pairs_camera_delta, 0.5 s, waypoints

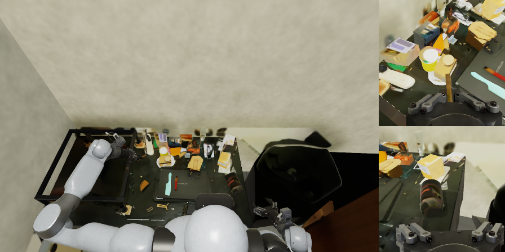R 386 415 1105, -21 -21 95, 97 -17 18, 90. L -292 193 1213, 50 28 82, 59 59 -55, 9. Camera 1276, 0 -64 -77

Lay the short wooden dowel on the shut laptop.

L: position x=+179 y=+92 z=+24 rotation rx=-0.5 ry=+13.1 rz=+17.9 grip=-9
